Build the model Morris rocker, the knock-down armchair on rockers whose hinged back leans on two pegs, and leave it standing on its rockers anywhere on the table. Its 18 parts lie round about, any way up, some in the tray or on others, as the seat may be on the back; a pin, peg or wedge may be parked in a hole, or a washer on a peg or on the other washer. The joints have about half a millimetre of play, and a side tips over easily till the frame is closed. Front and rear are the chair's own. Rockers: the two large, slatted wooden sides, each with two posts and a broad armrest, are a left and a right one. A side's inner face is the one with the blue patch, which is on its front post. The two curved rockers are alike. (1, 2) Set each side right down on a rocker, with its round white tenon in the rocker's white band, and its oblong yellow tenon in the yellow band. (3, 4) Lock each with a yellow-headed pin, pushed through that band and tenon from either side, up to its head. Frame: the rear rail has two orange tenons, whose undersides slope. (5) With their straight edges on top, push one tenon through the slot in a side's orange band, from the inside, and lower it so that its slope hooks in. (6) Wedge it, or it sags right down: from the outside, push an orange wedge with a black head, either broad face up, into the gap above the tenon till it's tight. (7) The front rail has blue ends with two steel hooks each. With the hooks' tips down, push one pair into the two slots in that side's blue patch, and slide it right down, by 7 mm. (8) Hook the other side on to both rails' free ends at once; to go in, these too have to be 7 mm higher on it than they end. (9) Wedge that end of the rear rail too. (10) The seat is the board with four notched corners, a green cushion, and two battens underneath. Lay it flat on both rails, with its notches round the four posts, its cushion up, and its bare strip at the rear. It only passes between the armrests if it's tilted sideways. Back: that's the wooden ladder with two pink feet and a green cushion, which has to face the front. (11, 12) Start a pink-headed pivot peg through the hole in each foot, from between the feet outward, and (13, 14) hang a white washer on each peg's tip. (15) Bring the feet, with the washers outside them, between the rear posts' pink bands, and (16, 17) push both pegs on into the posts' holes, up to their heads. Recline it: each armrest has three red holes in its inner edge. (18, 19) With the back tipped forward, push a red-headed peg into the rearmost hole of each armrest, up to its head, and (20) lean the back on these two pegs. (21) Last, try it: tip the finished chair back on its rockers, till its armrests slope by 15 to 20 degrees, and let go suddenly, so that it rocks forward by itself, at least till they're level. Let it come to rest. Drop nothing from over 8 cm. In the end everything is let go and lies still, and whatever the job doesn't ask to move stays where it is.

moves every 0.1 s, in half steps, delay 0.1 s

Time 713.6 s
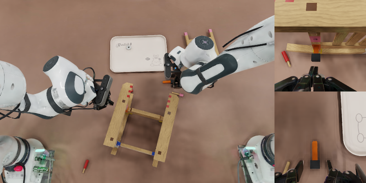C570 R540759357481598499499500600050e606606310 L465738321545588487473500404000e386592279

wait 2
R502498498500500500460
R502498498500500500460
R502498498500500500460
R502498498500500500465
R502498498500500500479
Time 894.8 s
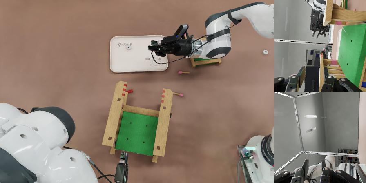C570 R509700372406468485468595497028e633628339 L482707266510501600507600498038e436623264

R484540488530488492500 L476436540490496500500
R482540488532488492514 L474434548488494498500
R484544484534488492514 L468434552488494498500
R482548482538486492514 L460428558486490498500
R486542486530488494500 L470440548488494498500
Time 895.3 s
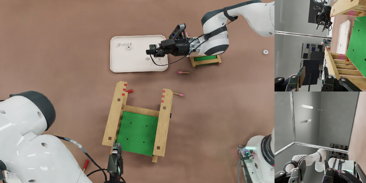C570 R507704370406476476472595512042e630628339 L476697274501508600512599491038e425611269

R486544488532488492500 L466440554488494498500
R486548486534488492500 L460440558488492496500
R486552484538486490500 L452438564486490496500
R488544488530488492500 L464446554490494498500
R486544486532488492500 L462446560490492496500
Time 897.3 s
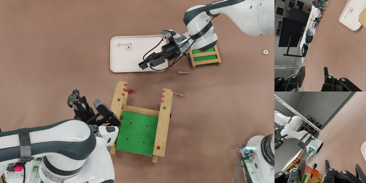C570 R498722359411516456481574565042e619624334 L441683316464545582541586470038e363593243

R494546488530486492500 L458482554482494488500
R496550486532486490500 L456484556482492488500
R494554484536484488500 L450484568480490488500
R496546486530486490500 L462484556484494490500
R496546482532486490500 L460486558482492488500
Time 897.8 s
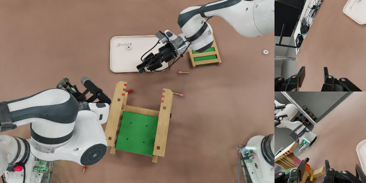C570 R496726357414527456481564575042e615622332 L431683327458555572549581468038e359594242

R498548482534486490500 L458486560482492486500
R500554480536484490500 L452486570478488486500
R504548480528486490500 L462486556482494488500
R504548480530486490500 L460488558482492488500
R504550480532484490500 L460490560482492486500
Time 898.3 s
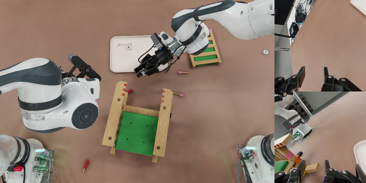C570 R493731355417537458481552583042e612620330 L422684338453564561558575466038e358594242

R502552478536484488500 L454492568480490484500
R502544480528486490500 L466488556484494486500
R502544478530484490500 L466490558484492486500
R502546480532484490500 L466490562484492486500
R500550480536484490500 L462492572480490486500
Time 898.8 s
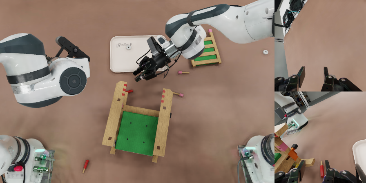C570 R492736353421548461479538590042e608619327 L412685348451572549566568467038e359594243

R502544482528484490500 L476490562484494488500
R500544478528484490500 L476494568482492486500
R498544480530484490500 L476496572480490486500
R498548480536484490500 L469500582478488484500
R500540480528484492500 L480496572482492488500
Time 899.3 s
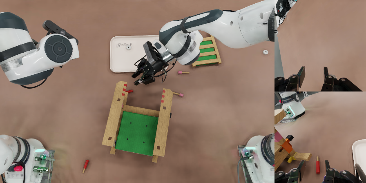C570 R491741351426558467476523594042e605618325 L402686357451579536574560470038e362592247

R496538478528484492500 L478498574482492488500
R496534480526486492500 L482496572484492488500
R496536484526486492500 L482494570484492488500
R496532482524486494500 L482492568486494488500
R498528484518488496500 L488490558488498490500
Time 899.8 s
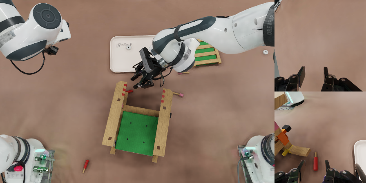C570 R490745348430566473473511596042e602618323 L395688367452585523580553473038e366590255

R498526486516490496500 L492490552490500492500
R498524488514490496500 L496490546492502492500
R498524490512490498500 L496488542494502494500
R496522488510490498500 L496486538494502494500
R496522488510492498500 L496486536494502494500
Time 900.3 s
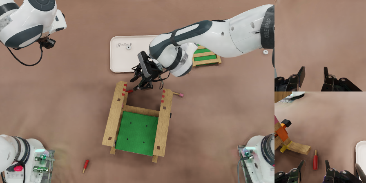C570 R489747347432569476471505595042e600618322 L392689371453587518583550475038e368589261

R496522488510492498500 L496486536494504494500
R496522488510492498500 L494486536492504494500
R496522488508492498500 L496486532494504494500
R496520490506492500500 L498486528496504496500
R496518492504494500500 L502484524496506496500
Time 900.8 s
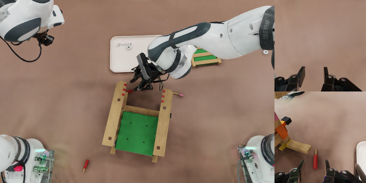C570 R489748347433571477470502595042e599618321 L391689374454588515584548476038e369589264

R496518492504494500500 L504484520496506496500
R496518492504494500500 L504482520498508496500
R496518492502494500500 L502482520498508498500
R496516496 L502484516498506498500
R496514500 L502490512
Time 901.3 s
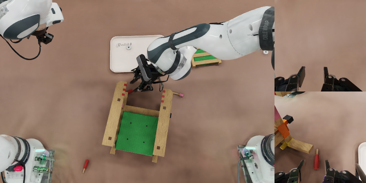C570 R489748346433571477468500595042e599618321 L391687376456588515584547474038e369589264

R496512502 L504498504
R494508504 L502502500
R492502508 L502504498
R492496510 L502502498
R494494510
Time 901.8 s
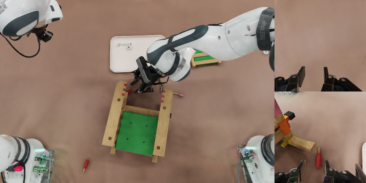C570 R489750345434572476466500594042e599619322 L391687377456589515584546473038e369589265

R496496506 L502498498
L502498498
hold
hold
hold
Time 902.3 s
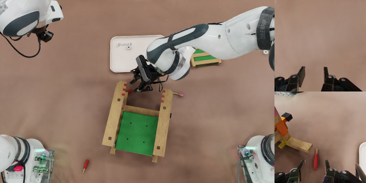C570 R489750346434571477467500594042e599620323 L391687377456589515584546472038e369589265

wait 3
R500500498500502500500
R498502496500504500500
R494506494500508500500
R492510494500510500500
R488514494500512500500
R486518494500510502500
R482520498500508502500
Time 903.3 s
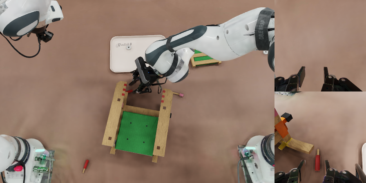C570 R487752344434571478469501595042e598621324 L391687377456589515584546472038e369589265

R478522500500506502500
R476522502502506502500
R476522502502506502500
R478518500
R480518498
